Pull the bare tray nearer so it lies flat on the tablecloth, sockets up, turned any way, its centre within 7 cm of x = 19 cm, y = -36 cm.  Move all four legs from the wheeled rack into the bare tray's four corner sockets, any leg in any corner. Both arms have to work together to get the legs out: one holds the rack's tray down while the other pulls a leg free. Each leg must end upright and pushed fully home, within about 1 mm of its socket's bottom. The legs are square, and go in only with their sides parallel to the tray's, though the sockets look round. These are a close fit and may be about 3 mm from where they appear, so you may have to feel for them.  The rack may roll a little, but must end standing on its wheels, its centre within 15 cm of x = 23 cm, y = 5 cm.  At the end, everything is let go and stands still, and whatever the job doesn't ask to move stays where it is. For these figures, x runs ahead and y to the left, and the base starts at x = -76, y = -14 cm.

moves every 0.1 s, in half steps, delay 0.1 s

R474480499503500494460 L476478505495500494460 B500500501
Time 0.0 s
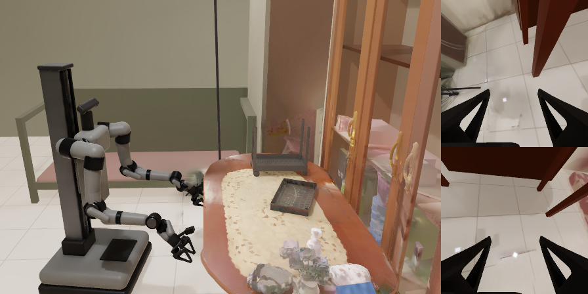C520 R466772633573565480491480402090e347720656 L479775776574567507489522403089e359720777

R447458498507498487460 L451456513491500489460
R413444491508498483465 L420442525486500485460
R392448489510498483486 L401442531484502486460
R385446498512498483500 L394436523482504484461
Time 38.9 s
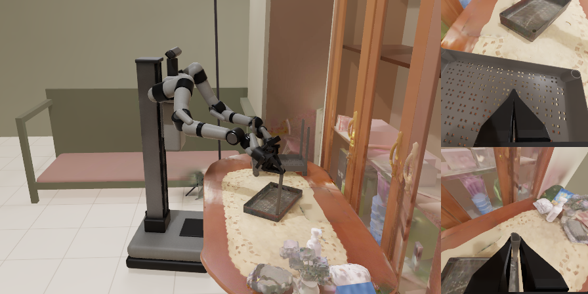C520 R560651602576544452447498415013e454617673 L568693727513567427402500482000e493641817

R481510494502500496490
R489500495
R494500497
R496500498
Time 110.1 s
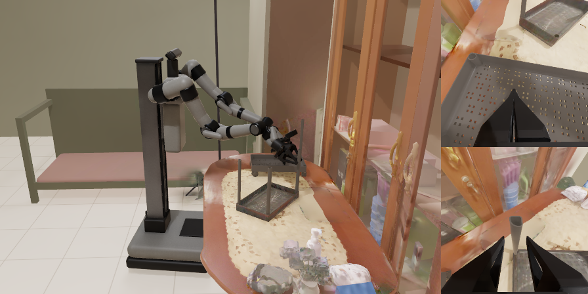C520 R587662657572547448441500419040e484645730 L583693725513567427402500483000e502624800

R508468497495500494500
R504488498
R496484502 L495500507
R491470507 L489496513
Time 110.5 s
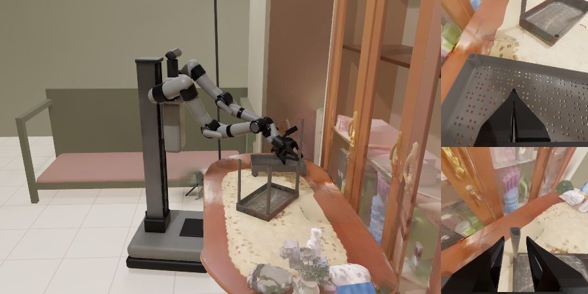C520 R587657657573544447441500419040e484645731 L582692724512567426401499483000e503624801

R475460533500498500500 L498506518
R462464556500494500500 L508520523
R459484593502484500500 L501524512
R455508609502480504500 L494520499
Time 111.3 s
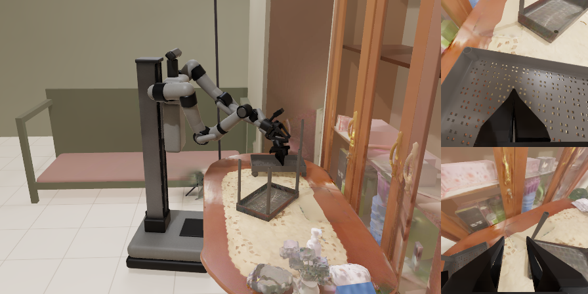C520 R579644689583542462458500409040e474657739 L581695727513567427402500483000e502626803

R516504621500476502500 L491524507
R524504616500478502500 L491524509
R534504613500480504500 L493522509
R542506616500478504500 L493522509
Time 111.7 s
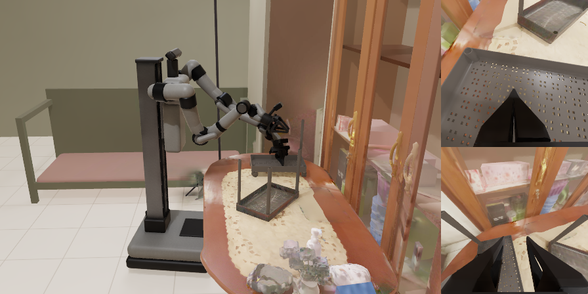C520 R583642714588542478475500403040e472658742 L581695726513566426401501483000e502626803

R550504613500478502500 L491522509
R555492609500478498500 L491522509
R554492595500480498500 L493522509
R551494583500482498500 L493522509
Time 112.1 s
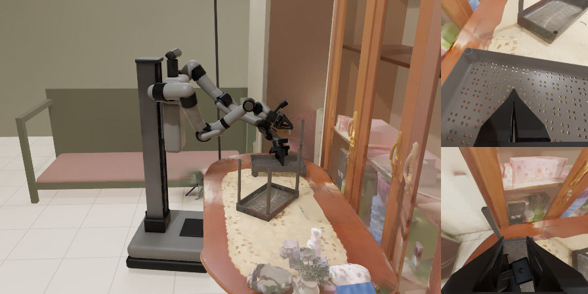C520 R593644736589544491490500400040e476654746 L581695726514566426401501483000e502626803

R538494558502486498500 L493520509
R529496547502486498500 L493520509
R517498526500492500500 L493520509
R507500513 L493520509
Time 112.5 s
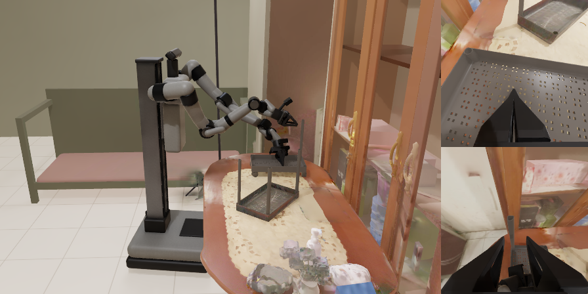C520 R600644747590543499499499400040e480650748 L581695726514566426402501483000e502626803

R501500506 L493520509
L493520509
L493520509
L493520509
L493520509
L493520509
L493520511
L493520509
L493520509
L493520509
L493520509
R522506502 L493520509
R545510503 L493520509
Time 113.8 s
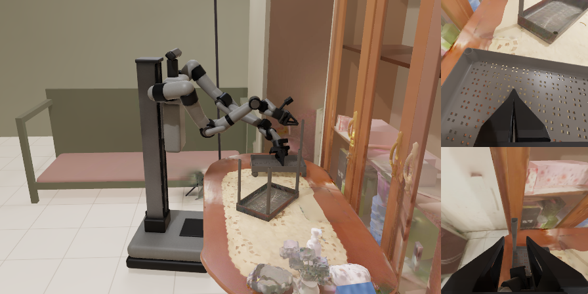C520 R601643748590543500500500400040e481649748 L581695726514566426402501483000e502626803

R552508499 L493520509
R548502499 L493520509
R528496501502500498460 L493520509
R510496499500500498460 L493520509
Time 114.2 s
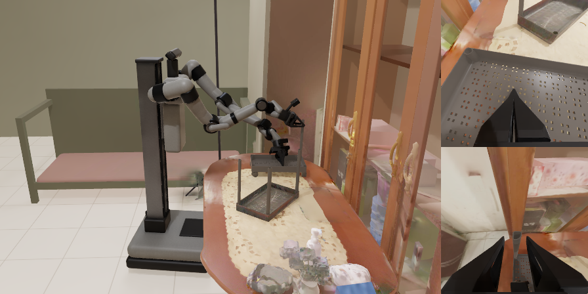C520 R609646749590544500500500400033e485644749 L581695726514566426402501483000e502626803

R502498496500500498475 L493520509
R502500496500500498488 L493520509
R502498498500500498488 L493520509
R502498498502500498488 L493520509
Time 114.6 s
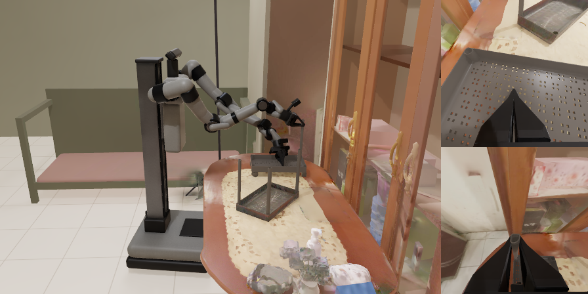C520 R610646749590544500500500400013e486643749 L581695726514566426402501483000e502626803

R500492498 L493520509
R500484498 L493520509
R500478498 L493520509
R502472498 L493520509
R502460500 L493520509
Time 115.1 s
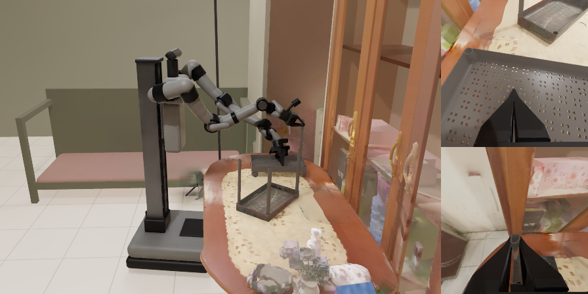C520 R610645748590545501500500400013e486643749 L581695726514566426402501483000e502626803

R502452502 L493520509
R510448503 L493520509
R514468503 L493520509
R510490499 L493520511
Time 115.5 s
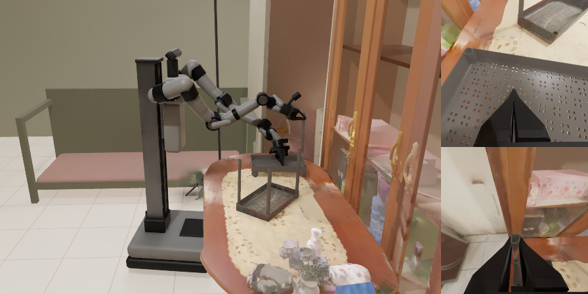C520 R611636748591541501501500400013e488640749 L581695726514566426402501483000e502626803

R512502499e511486489 L493520511
R514506499e513484489 L493520509
R515502492 L493520509
R515500488 L493520511
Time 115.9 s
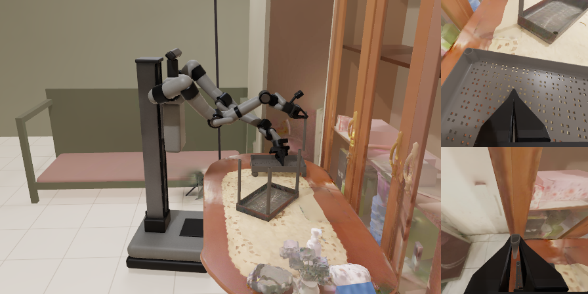C520 R614635750590543503502502400013e491636748 L581695726514566426402501483000e502626803

R513500493 L493520511
R514498495 L493520509
R510498497 L493520511
R504500496 L495520511
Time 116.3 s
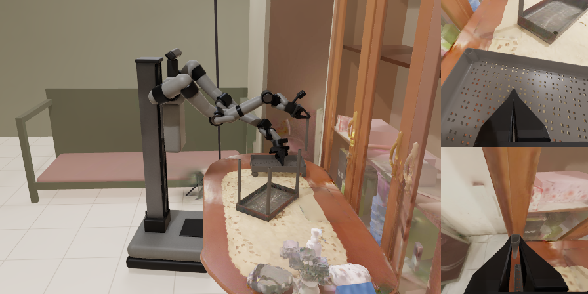C520 R616634749590543502502501400013e492633748 L581695726514566426402501483000e502626803

R499504494 L495520511
R499506492 L495520511
R499506492 L493520511
R499506492 L493520509
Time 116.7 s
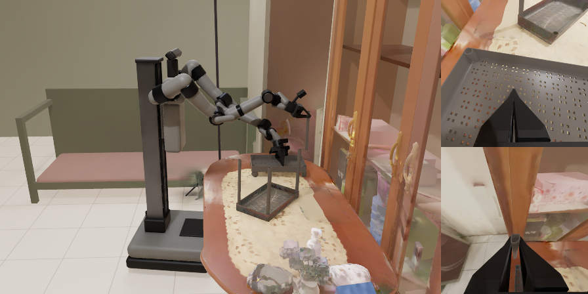C520 R617634749590543502502501400013e493633748 L581695726514565426402501483000e502626803

R499506494 L493520511
R500504498 L493520511
L493520509
L493520511
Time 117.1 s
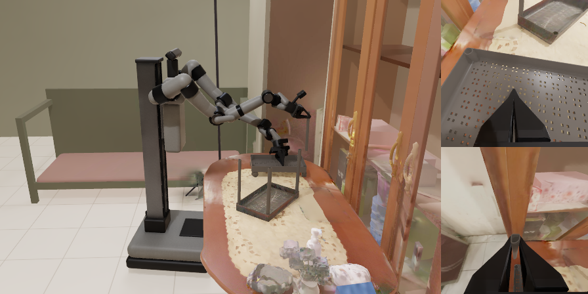C520 R617635749590543501501501400013e493633748 L581695726514565426402501483000e502626803

L493520511
L493520511
L493520511
L493520511
R485500469500508502490 L495514509
R467498437498518504490 L497510508
R446494403500524504490 L499502508
R432512388501526508490 L501496506
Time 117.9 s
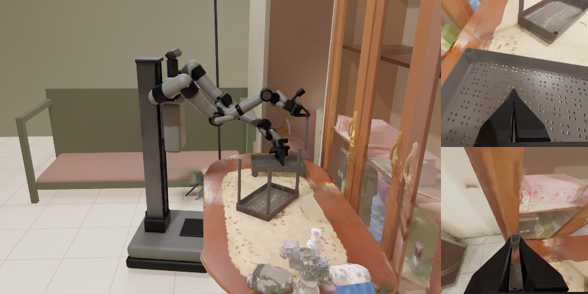C520 R612630739590543493491501400013e491635747 L581695726514566426402501483000e502626804

R423522381501528508490 L505490506
R422520385503528506490 L508484503
R418520390503526506490 L510462501
R417522392503526508490 L508440499
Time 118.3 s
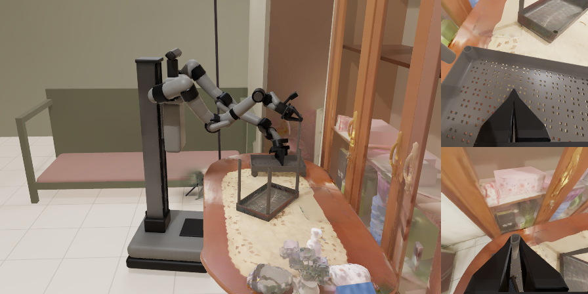C520 R597632716585547476473502404013e486643744 L580694727512568427402498482000e502625806

R415524394505526506490 L510418503
R411524397505526506490e474534497 L511414513
R407530401505526506490e472534499 L506426544
R410532411508524503490 L501436564
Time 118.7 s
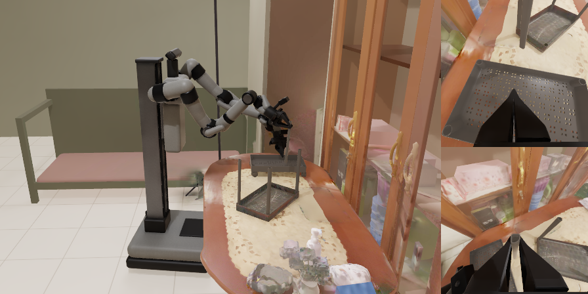C520 R581634696578550463456502410013e482649741 L580681728511567426401498483000e503623813

R411534419510520501490 L498452579
R412534423512518501490 L498462579
R432532445512512499490 L498472555
R454528467514506495490 L500478534
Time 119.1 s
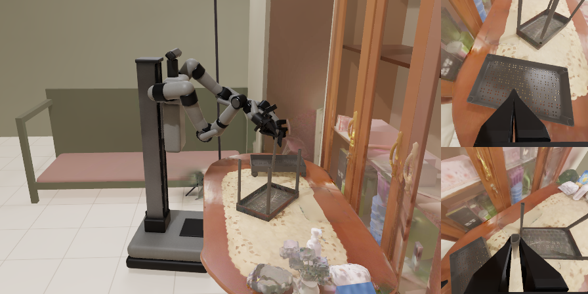C520 R563639678571554454442507419013e478653740 L578673741512567427402499482000e502622828

R482528486510500495490 L499484514
R495530488 L498486500
R506526495 L500490496
R506524497 L499490494
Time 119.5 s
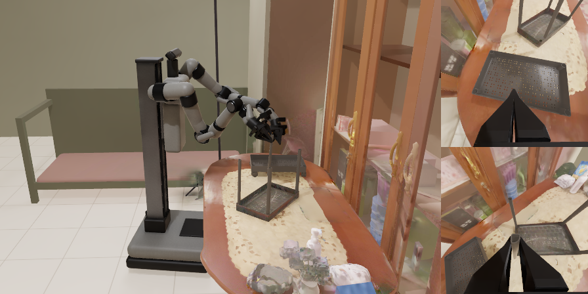C520 R559644674570554454440512421013e475656740 L578671744513567427402499482000e501621832

R502518500 L500490496
R504512504 L499490494
R504506504 L502492496
R505506506
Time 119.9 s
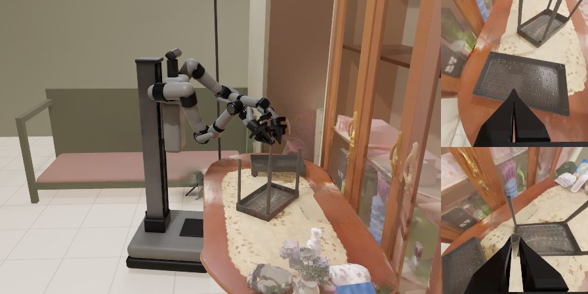C520 R559645673570554454439512421013e475656740 L578670744513567427402500482000e501621832

R505504506
R505504506
R502504504
R500504502
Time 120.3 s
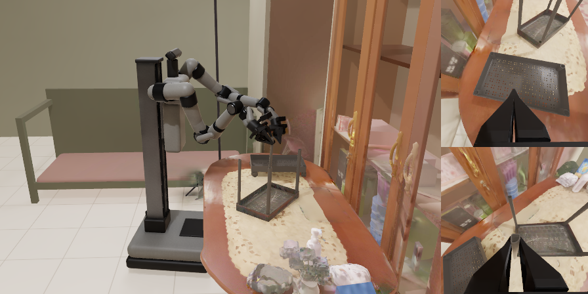C520 R559645673571554455440512421013e475656740 L578670744513567427402500482000e502621832

hold
hold
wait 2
R498516496
R495528492
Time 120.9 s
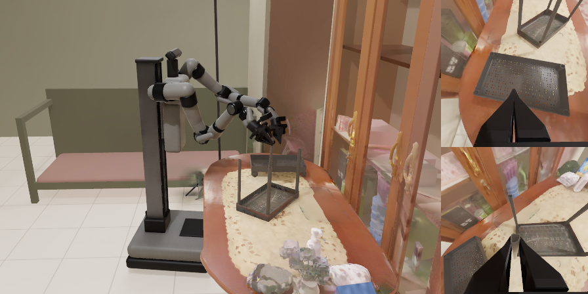C520 R559646674571554456441513420013e474656740 L578670744513567427402500482000e502621832

R493534493
R493532495
R500518500
R500510500
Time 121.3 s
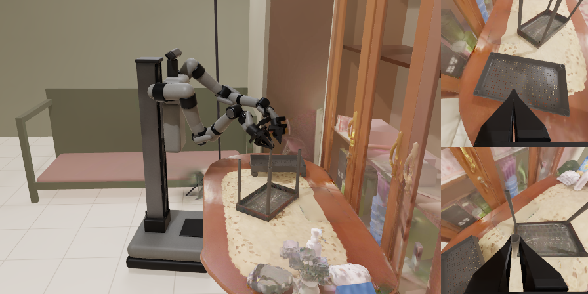C520 R559650672572554455441512420013e472658741 L578670744513567427402500482000e502621832

R499508494
R499510486
R500510480
R500512478
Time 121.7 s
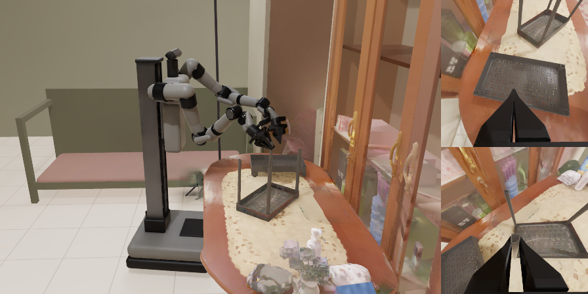C520 R559651671572553456441514420013e471659741 L578670744513567427402500482000e502621832

R496510498492502503490
R494510517486502501490
R490514523484502502490
R487510513488504501490
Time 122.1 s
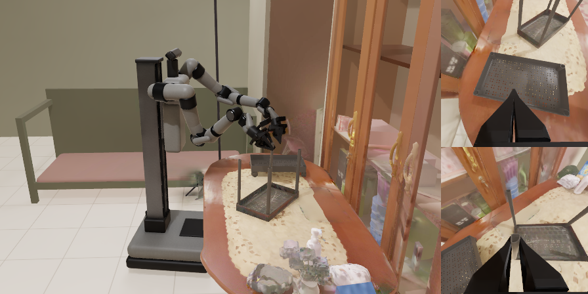C520 R559652673573551454442509419013e470660741 L578670744513567427402500482000e502621832

R489506511490504501490
R492502505494504501490
R492504505494504501490
R493502507492504501490
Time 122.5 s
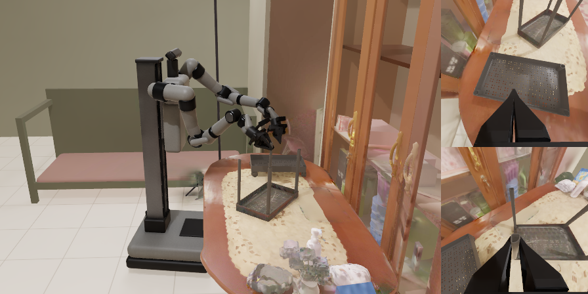C520 R559653675573548451442505419013e466662743 L578670744513567427402500482000e502621832

R493504509490502499490
R493504509490502499490
R492506505494504501490
R494506499
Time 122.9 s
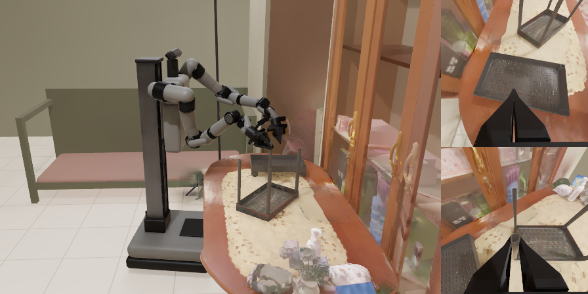C520 R558652678573544448442501419013e463664744 L578670744513567427402500482000e502621832

R494504497
R494504497
R494504497
R494504497
R496504496
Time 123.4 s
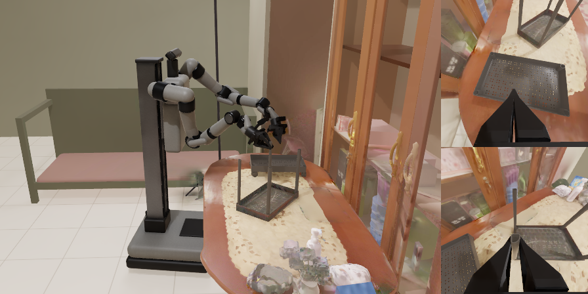C520 R558652678573544448442501419013e463664745 L578670744513567427402500482000e502621832

R496504496
R498504496
R498504498
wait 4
R500508500
R498514500
R496516500
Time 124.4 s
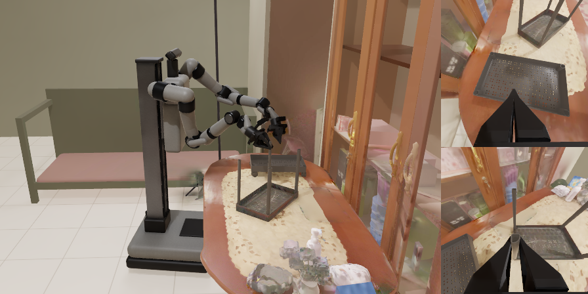C520 R558653678573543447441500419013e462664745 L578670744513567427402500482000e502621832

R496518500
R496524502
R498524502
R500518502
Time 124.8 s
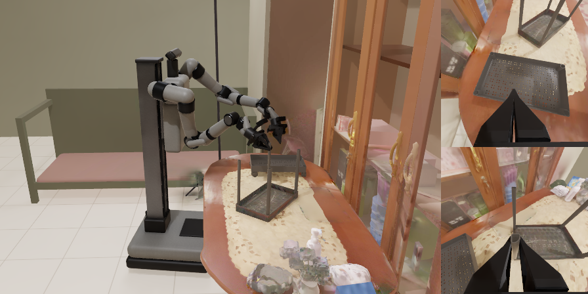C520 R557654678573542446440500420013e461665746 L578670744513567427402500482000e502621832

R500516502
R500516502
R500516502
R500516502
R500516502
R500516502
R500514502
R500514502
R500514502
R500514502
R500514502
R500514502
R500514502502498504529
R500514502502498504529
R500512504502498502524
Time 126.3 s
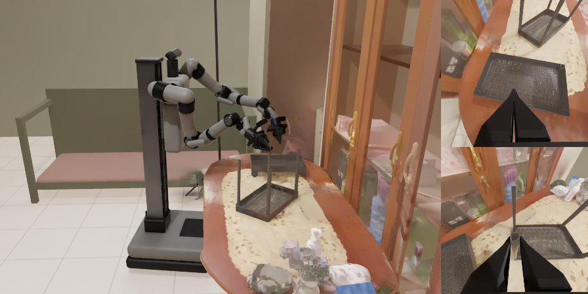C520 R556658677571546446440499420036e461665746 L578670744513567427402500482000e502621832

R504484504499498494505
R506482501
R506484501
R504492502
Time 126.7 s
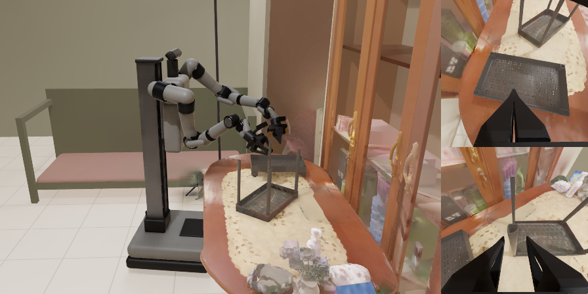C520 R556659678571546447440500420040e460665746 L578670744513567427402500482000e502621832

R496480504
R491466509
R485444514498494500500
R481432514498490500500
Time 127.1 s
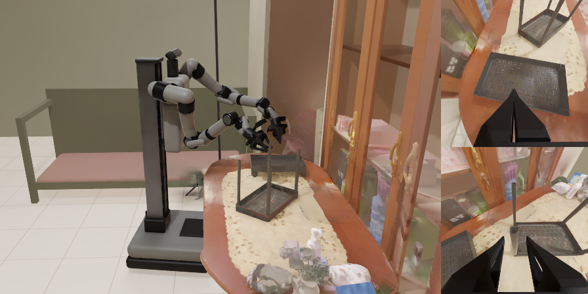C520 R555654679572545448441501419040e460665745 L578670744513567427402500482000e502620832

R481424512498486500500
R485424514498482500500
R487442509498486502500
R479446496494492503500e446450405 L498494496
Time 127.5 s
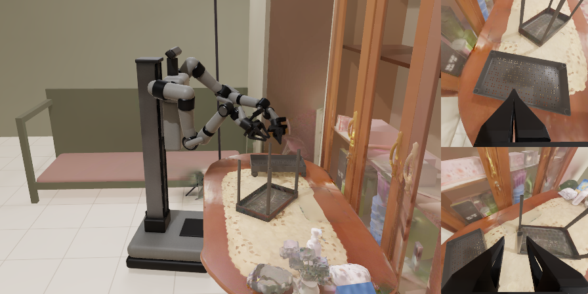C520 R553642683578545457451503413040e459663735 L579671745513567427402499482000e501619831

R485468495494496503500 L498494496
R491486493
R493500493 L498510500
R495502494 L498514502
